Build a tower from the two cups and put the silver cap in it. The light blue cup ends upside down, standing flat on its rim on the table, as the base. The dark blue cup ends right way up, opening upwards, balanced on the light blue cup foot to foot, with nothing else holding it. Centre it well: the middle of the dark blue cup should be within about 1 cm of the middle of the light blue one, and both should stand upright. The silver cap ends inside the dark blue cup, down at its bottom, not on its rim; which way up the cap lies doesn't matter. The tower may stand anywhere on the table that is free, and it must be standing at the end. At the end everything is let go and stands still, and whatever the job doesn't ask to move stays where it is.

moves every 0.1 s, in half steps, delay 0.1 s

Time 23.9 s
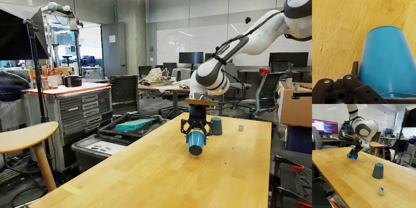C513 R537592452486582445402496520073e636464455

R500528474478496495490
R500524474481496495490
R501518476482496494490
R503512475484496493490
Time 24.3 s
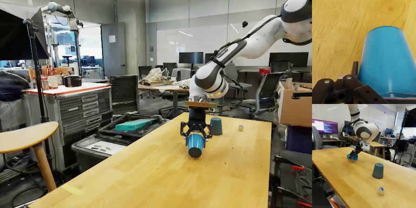C513 R537594452485580442402496520073e635468457

R504510476485496494490
R507510476486496493490
R507510476486496493490
R505510481488496495490
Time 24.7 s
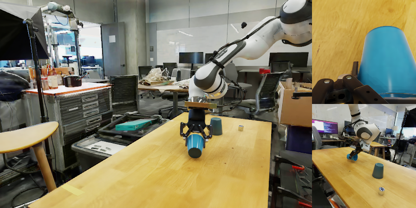C513 R537594451486579440402497519073e635469458

R501508486492498496490
R501504492493500498490
hold
hold
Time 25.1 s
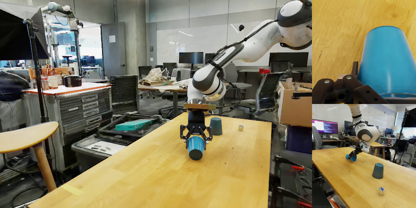C513 R537596449488576436402500518073e634471460

hold
hold
hold
R503498500502500499515
R503498500502500499515
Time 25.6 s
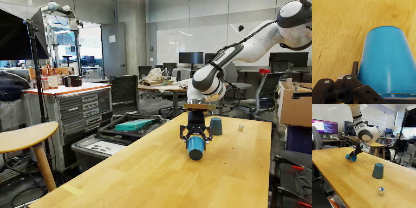C513 R537596449488576436402500518073e634472460

R503498500502500499515
R503498500502500499509
hold
hold
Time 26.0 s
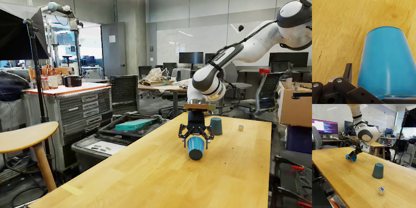C513 R537596449488576436402500518088e634471460

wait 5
R503498500517500496500
R500496500533500493500
R498496501548500492500
R497494500556500490500
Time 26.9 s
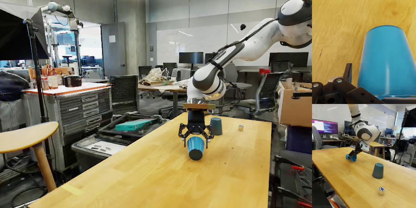C513 R537595449490580441402501518088e633469457

R503492503559500490500
R506494508562500491500
R510496512562500491500
R509498514561500492500
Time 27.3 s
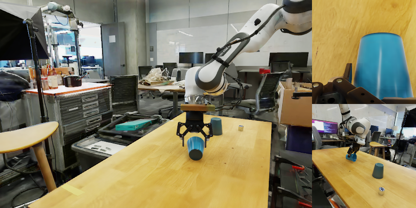C513 R535594448495593465402502518088e627459446

R507498512559500493500
R505500509557500494500
R505502506556498493500
R504504502555498494500
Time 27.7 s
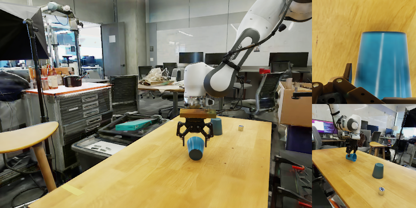C513 R536594450501600494402502519088e621451432

R502506499553498495500
R500506497551498497500
R500510497550498495500
R506512498551498492500
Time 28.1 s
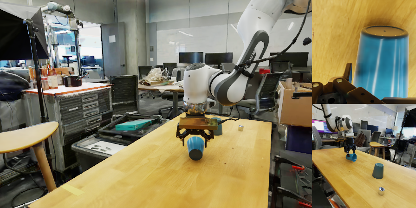C513 R536593451505597523402501519088e616449422

R507516499551498489500
R506520498551498489500
R502524499551498489500e439530460
R496532498551498489500e428542463
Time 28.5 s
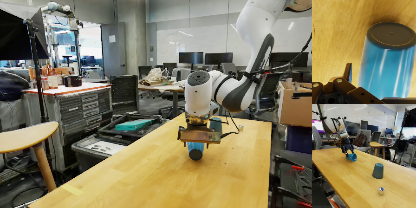C513 R538593451509587549402499519088e611449415

R493540498550498488500
R492546496551498487500
R490548498534496488500
R489546499518496490500
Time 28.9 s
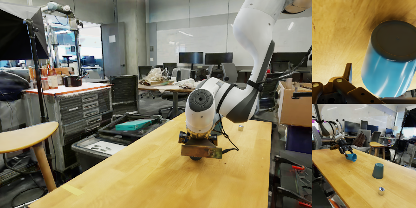C513 R539592450513568572402498520088e604453409

R490542503505496493500
R494534508501498494500
R495532507499496496500
R496532501498496494500
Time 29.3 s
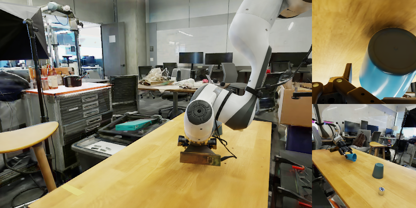C513 R538594451514566574402498520088e600455408

R497532497498496494500
R496526495
R497516497
R496504498
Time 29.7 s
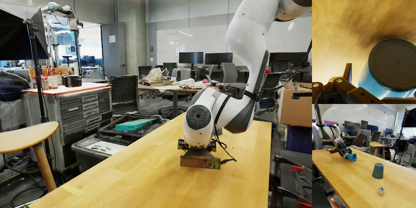C513 R538598451514566574402500519088e598458409

R497496497
R499492498
R500494497
R503494497
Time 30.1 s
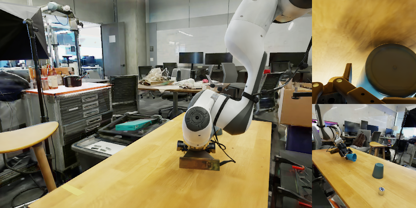C513 R537598451514566574402500519088e597459409

R503494497
R504494499
R504494499
R504494499
R504494499
R504496499
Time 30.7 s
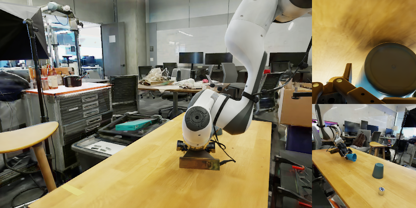C513 R537598451514566574402500518088e598458409

R506498498
R506500498
R506502498
R504502499
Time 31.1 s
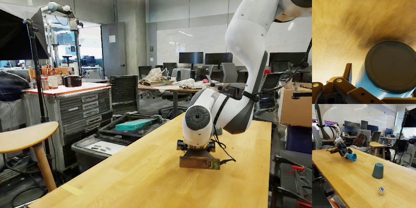C513 R537598451514566574402500518088e598458409

hold
hold
hold
hold
R500500500500502500460
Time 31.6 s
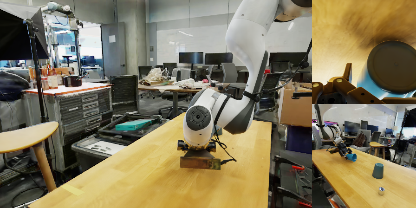C513 R537598451514566574402501518088e598458409

R500500500500502500460
R500500500500500500460
R497500500500500500460
R497500500500500500460
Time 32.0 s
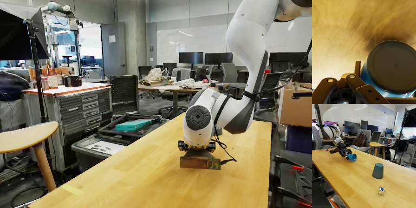C513 R538598450514566574402501519067e598458409

R497500500500500500460
R497500500500500500460
R497500500
R497500500
R497500500
R497500500
R499474498485500504490
R499448498469500507490
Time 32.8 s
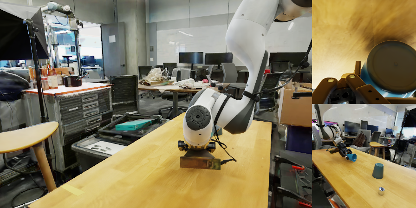C513 R537598450514567573402501519067e600456409

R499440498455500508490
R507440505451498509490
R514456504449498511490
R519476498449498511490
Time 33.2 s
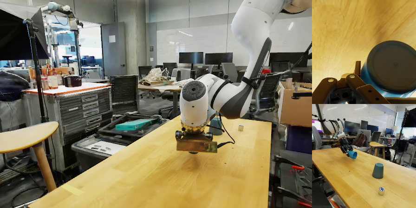C513 R535591450512581558402500520067e607451411

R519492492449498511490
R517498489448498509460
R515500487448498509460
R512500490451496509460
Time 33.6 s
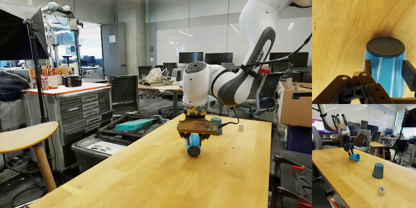C513 R536588450507594534402501520042e615446414

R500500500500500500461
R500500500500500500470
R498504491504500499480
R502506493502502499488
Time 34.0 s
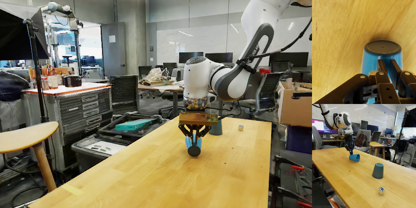C513 R535587449504597524402500518003e618446416

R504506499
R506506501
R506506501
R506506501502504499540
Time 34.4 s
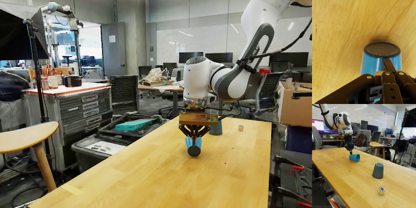C513 R535587449504597524402500518000e618446416

R506506501502504499540
R506506501502504499540
R506506501500502497540
R504504499500500497540
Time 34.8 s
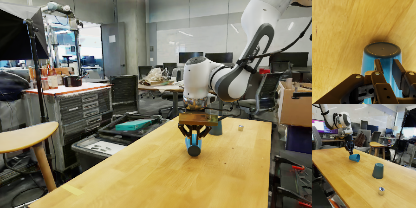C513 R535588449505597524402500520029e618446416

R503504500500500497540
R500504500502500499540
R499502498500500500540
R499502498500500500534
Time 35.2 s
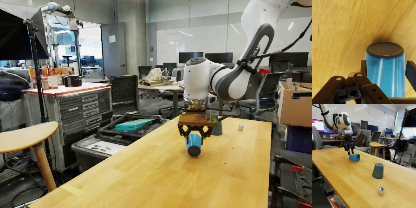C513 R536588449506597524402501520062e618446416

R497500500500500500525
R497500500500500500517
R497498500500500500508
hold
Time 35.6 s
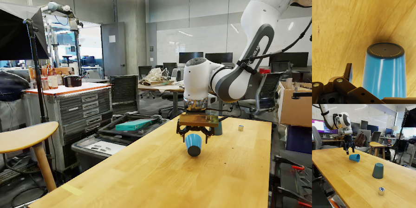C513 R536588449506597524402501520088e617446416

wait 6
R499508508513498497500
R501514514526498494500
R502522522538496492500
R501528523542496491500
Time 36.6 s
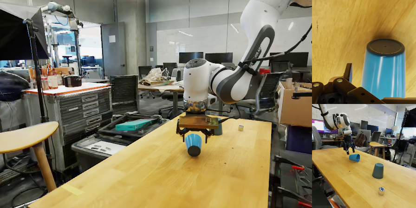C513 R536588451507594532402501519087e616446415

R500532528543496493500
R498532530543496493500
R498534530541496493500
R500532526536496494500
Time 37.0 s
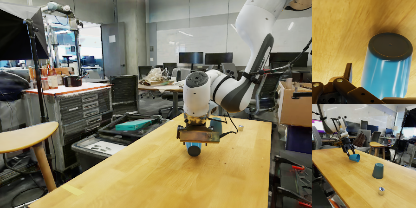C513 R537592454510584553401501517087e610449413

R501530523530498496500
R498522517519498498500
R500520516516498497500
R501518517517498496500
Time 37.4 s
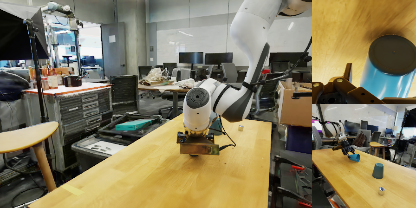C513 R537595456512574566401501517087e603454412

R504520517519496495500
R504524515519496495500
R503524510515496496500
R504520507509498498500
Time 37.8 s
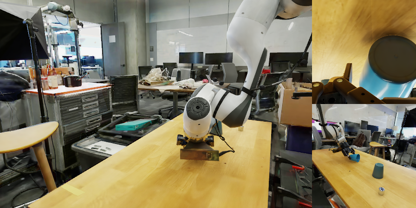C513 R537596458512568572401501516087e601456411

R502514506
R502508506
R502506506
R504506505
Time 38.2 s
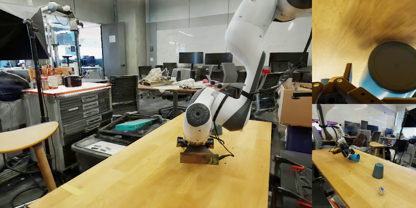C513 R537597459512566575401500516087e599458411

R504506502
R502506499
R500506497
R500504497
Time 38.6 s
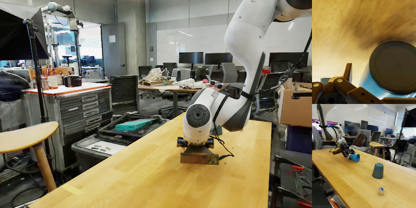C513 R538598459512565575401501516087e598458411

hold
hold
hold
R500502500499498498460
R502500499499498498460
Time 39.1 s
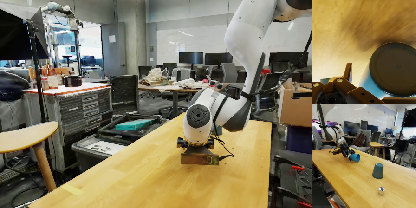C513 R538598459512565575401501516086e598458411

R502500499499498498460
R502500499499500498460
R503500500499500498460
R503500500499500498460
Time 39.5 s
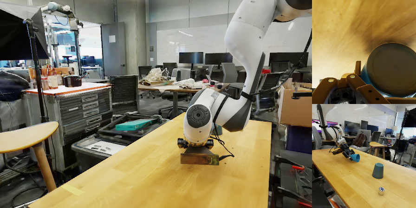C513 R537598459512565575401501515066e598458411

R503500500499500498460
hold
hold
hold
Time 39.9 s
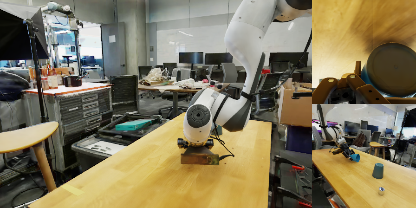C513 R537598459512565575401501515066e598458411

hold
R502474499484502503490
R502448496468502505490
R502440493455502508490
R505436493451500509490
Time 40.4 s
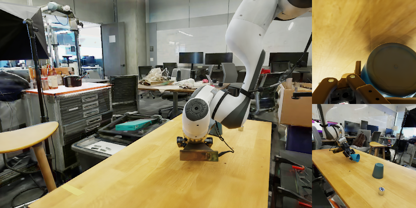C513 R536597459512572568401502515066e601456412

R511446488451500509490
R513462481452500508490
R514476476451500507490
R512486474451500507490
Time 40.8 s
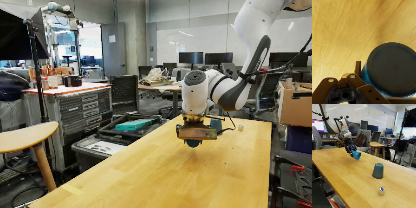C513 R536591459508588547401501515066e611449415

R510488474449500508490
R511488476449500508490
R509488477449500508490
R508488475451500507490
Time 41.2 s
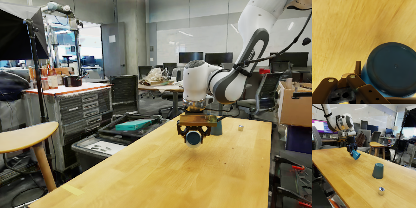C513 R536590456504597522401501515066e616448419

R507488474451498507490
R506488472451498507490
R504490471448498506490
R503492469446500503490
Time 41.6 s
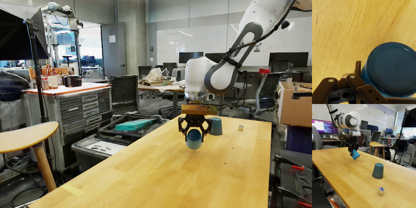C513 R537589455499600498401499515066e621447424

R497494468444498504490
R489494468441498504490
R486494467441498504490
R483494467440498505490e501546574
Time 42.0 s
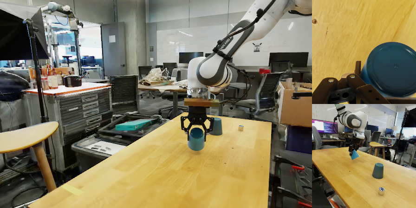C513 R539588453496596474401500515066e624449431

R481492467438500507490e501552577
R479488465438500507490
R479494468441498507490
R480502470441498507490
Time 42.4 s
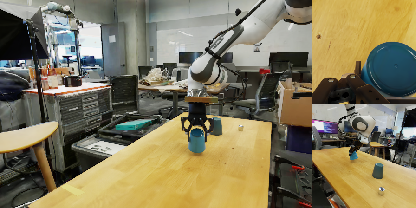C513 R539588451492585448401501515066e625456441

R478508474451498507490
R478510477463500505490
R479508478470500504490
R481500477474498503490
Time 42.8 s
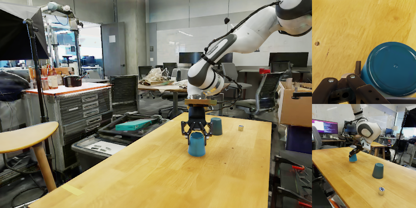C513 R538592450490576435401500515066e625463449

R484500477477498501490
R487504477477498501490
R488504476480498501490
R489504478484500500490
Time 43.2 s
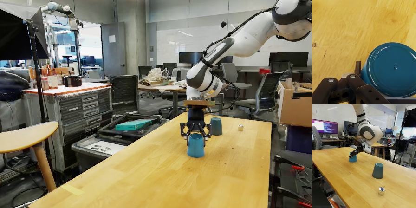C513 R537592450490571430401500515066e625467452

R491504476486500499490
R491504476489500499490
R491502476489498499490
R491502476489498499490
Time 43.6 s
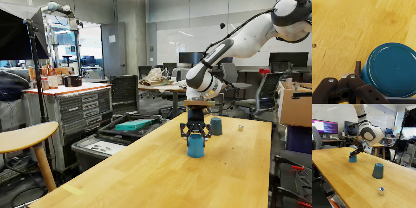C513 R537593450489570429401500515066e625468453

R491502476489498499490
R494502479492500499490
R496502485493500498490
R499502493
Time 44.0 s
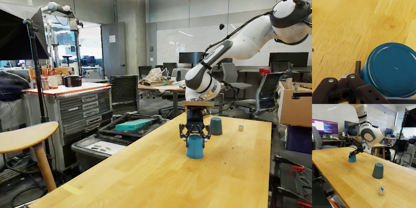C513 R536593448489567427401500514067e624469454

R501502494
R501502494
R502502496
R502502496
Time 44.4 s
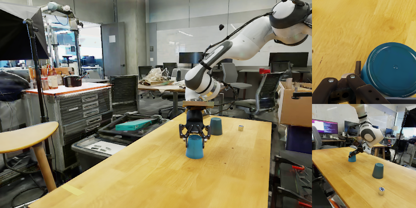C513 R536593448490567426401500514066e624470455

R502502496
R502502496
R502502496
R502502496
R502502496
R502502496
R502502496500500497522
R502502496500500497522
R502502496500502497522
R503500497500502497514
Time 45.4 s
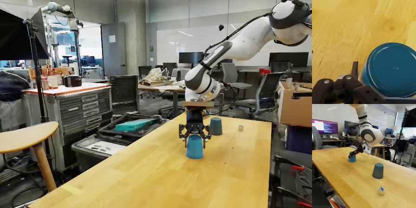C513 R536593447490566426401500514077e624470455

R500494503502502499506
R499490506
R498490507
R501490507
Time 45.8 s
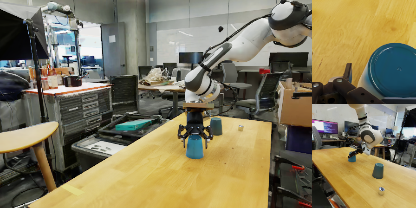C513 R536594447490565425401501514088e624471455

R504492505
R505494503
R506496501
R506498498
